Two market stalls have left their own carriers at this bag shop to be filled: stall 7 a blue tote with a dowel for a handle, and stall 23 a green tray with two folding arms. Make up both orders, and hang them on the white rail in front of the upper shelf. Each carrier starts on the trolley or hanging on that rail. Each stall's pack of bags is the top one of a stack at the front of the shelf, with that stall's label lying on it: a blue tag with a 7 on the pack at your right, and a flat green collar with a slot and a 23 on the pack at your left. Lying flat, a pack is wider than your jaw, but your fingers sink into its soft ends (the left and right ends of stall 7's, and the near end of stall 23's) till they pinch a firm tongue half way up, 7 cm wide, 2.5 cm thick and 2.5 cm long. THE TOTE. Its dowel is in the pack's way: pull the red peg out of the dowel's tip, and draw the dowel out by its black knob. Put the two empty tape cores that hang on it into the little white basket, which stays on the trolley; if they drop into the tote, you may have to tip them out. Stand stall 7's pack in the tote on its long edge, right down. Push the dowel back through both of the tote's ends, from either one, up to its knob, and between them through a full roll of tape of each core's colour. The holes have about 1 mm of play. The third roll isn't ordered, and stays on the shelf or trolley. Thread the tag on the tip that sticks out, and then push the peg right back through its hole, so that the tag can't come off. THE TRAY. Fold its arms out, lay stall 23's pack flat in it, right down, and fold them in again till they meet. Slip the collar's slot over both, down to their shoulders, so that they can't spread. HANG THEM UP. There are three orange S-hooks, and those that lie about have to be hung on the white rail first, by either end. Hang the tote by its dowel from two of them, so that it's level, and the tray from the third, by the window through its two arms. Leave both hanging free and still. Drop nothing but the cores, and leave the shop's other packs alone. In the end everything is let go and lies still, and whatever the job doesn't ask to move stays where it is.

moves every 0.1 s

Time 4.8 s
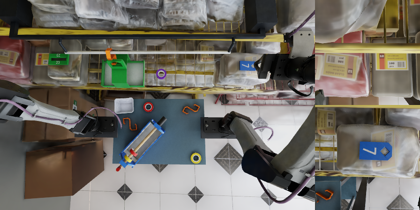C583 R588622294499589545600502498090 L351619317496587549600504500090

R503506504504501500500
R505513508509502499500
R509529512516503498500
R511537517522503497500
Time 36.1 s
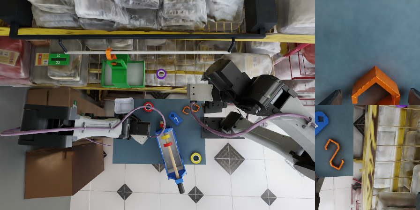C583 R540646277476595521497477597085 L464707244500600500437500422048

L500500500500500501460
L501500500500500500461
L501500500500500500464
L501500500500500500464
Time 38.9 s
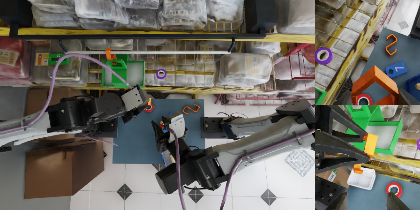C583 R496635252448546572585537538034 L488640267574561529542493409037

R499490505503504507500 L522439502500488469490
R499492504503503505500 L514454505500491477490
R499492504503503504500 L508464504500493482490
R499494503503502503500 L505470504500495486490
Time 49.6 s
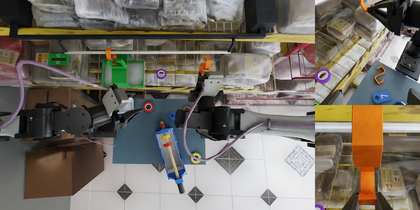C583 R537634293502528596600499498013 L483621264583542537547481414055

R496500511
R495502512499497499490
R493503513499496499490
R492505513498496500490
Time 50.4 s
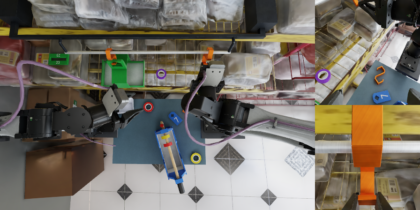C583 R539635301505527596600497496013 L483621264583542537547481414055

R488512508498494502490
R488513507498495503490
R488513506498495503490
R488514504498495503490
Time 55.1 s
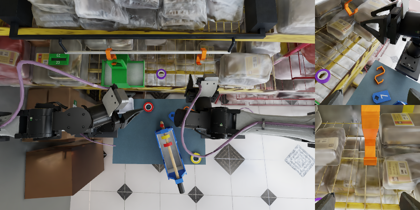C583 R535642292499531595600500501057 L483621264583542536547481414055

R504513487493495481500
R505521488488491471500
R505536486478483460500
R503548482470477452500
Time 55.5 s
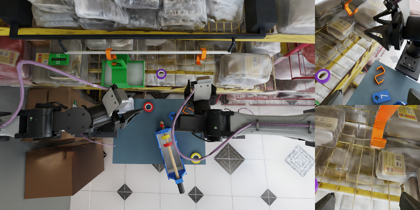C583 R535647289499542591597478511057 L483621264583542536547481414055

R501555478465470448500
R501558476462466448500
R500559473461461451500
R498560470459457455500
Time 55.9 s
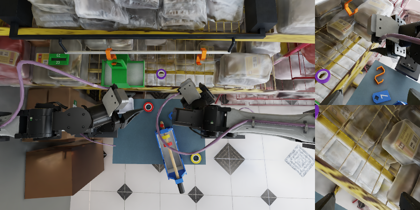C583 R535661284502570572570448549057 L483621264583542536547481414055

R497559466458452461500
R498560463457448466500
R499559460457445473500
R500559459456443478500
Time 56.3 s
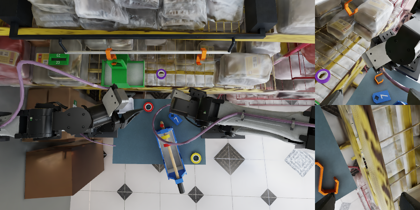C583 R534676277504591541523459588057 L483621264583542536547481414055

R501553461459450486500
R501548464463457493500
R501538468469467498500
R501529471475474500500
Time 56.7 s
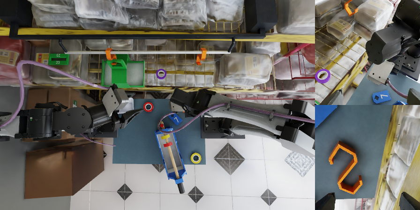C583 R534689271503599513487488598057 L483621264583542536547481414055

R501519477482482502500
R502512481487488501500
R505509484490493500500
R507508486492496499500
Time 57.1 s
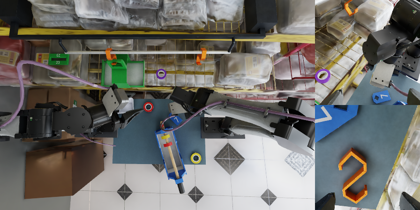C583 R533691269500600506477494597057 L483621264583542536547481414055

R508508487493497499500
R508508487493498498500
R507506489494498498500
R504503493496499499500
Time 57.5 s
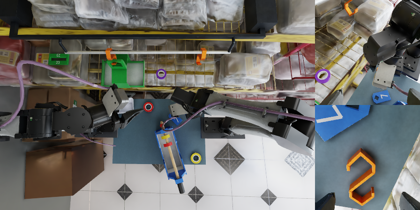C583 R534692267500600502474499597057 L483621264583542536547481414055

R504502496
R504501497
R502500499
hold
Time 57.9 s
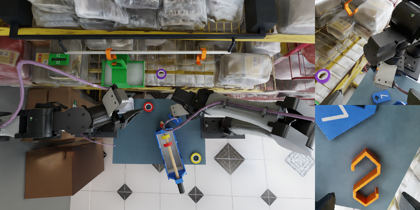C583 R535693266501600500474500597057 L483621264583542536547481414055

hold
R499509501
R497518501501501501500
R498527500
R497530501501500501500
R493526503502501503500
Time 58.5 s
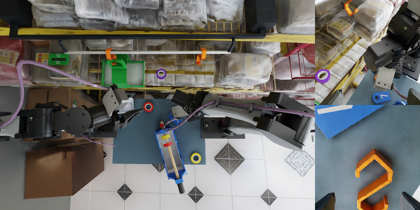C583 R538701264505600498474503597057 L483621264583542536547481414055

R490521505503501504500
R490517505503501504500
R491515505503501504500
R492510504502501503500
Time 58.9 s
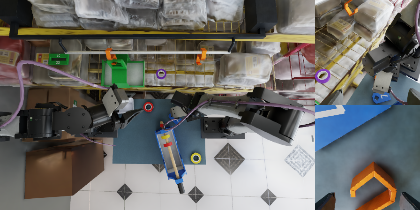C583 R537706264504600498474503597057 L483621264583542536547481414055

R493505504502501503500
R493502504502501503500
R495501503
R496501502
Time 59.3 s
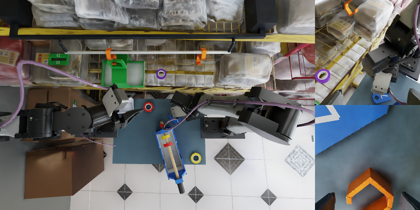C583 R536707265502600499474501597057 L483621264583542536547481414055

R497501501
R498501501
hold
hold
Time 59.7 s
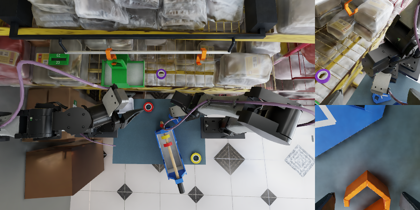C583 R535707265501600500475500597057 L483621264583542536547481414055

hold
R501501500500500499460
R501500500500500499460
R500500500500500499461
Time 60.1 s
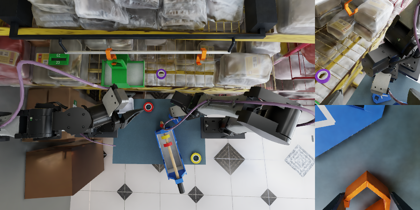C583 R535707265501600500475500597037 L483621264583542536547481414055

R500500500500500499463
R500500500500500499463
R500500500500500499463
hold
hold
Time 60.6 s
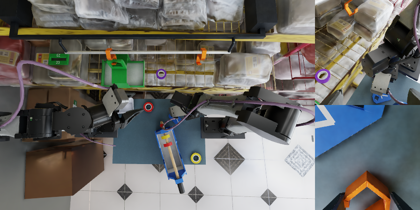C583 R535707265501600500476501597037 L483621264583542536547481414055

hold
hold
hold
R508488496499499497490 L499503492504506506478
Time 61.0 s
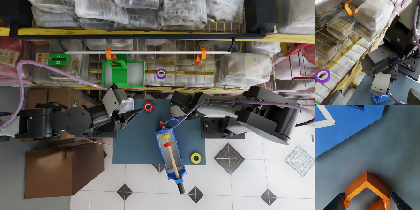C583 R535707265502600500475501597037 L483621264583542536547481414051

R515477493497499494490 L498506483508512512478
R505457495498499499490 L497509467515523521488
R489442500500498507490 L496510456521532528500
R477435495499495516490 L494511451526537531500
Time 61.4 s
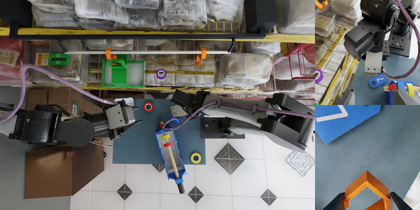C583 R534695265499600500475499597037 L484622252583552520524499403035

R475435484495492520490 L492513451530540532500
R473435473493488523490 L488514451534541531500
R467432468493485527490 L486514453536542529500
R461429467494482530490 L485512458534540525500
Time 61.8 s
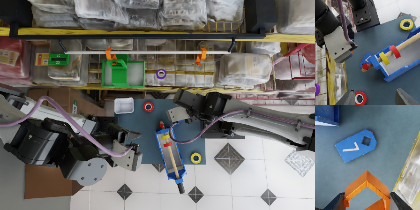C583 R524675259475597497465494593037 L483625232570571503474529408035

R458426467495481532490 L485511465533537522500
R457426466497479532490 L487508477527528517500
R456424464498478533490 L488505485521522513500
R459429462499474532490 L490502498514512507500
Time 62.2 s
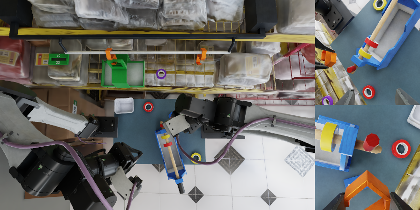C583 R513656249452587487449485585037 L481627221558581501443542430035

R461433461500472532490 L492501504509506504500
R462443452504463533490 L493501507506503502500
R463450444507455534490 L495500507504501502500
R467461438506452535490 L496499506504500501500
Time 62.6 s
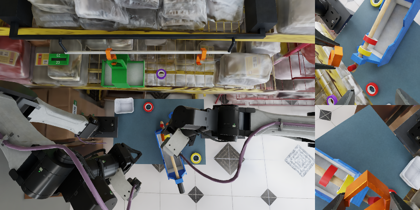C583 R504645234442575468427469561037 L481628221557582502439544434035

R470467436503452535490 L496499506503500501500
R475465442502457537490 L497499505
R480464449501461538490 L498499503
R486465462501470535490 L499498502
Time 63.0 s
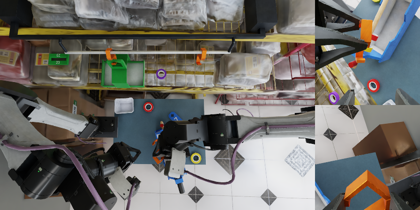C583 R497641218442561446419448527037 L480628223556583504439545435035

R489465472500477531490 L500498501
R492471482499485524490
R494477489499490517490
R497483494499494512490
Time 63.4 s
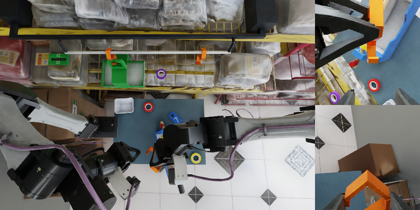C583 R495637213441552439426435516037 L480628223556583504439545435035

R498486495498496510490
R498486496498496509490
R499486496498497508490
R499486497499497507490
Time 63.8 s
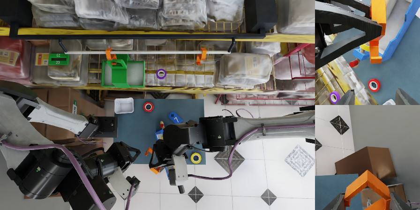C583 R495635212441550437428433515037 L480627223556583504439545435035

R500489499499499505490
R500492500499499504490
R500495500
hold
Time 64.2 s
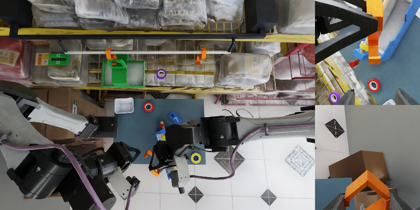C583 R495633212439546435431429514037 L480627223556583504439545435035

R500502501
R500502502
R500502501
R501502501
R501502501
R501502501
R500502501
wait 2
L505506499
L511512498500499499500
L515520497
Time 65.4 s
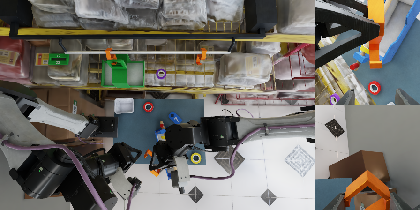C583 R495633212439546435431429514037 L481629222557582504439545435035

L518525498
L517523498501499501500
L516520497
L512517497
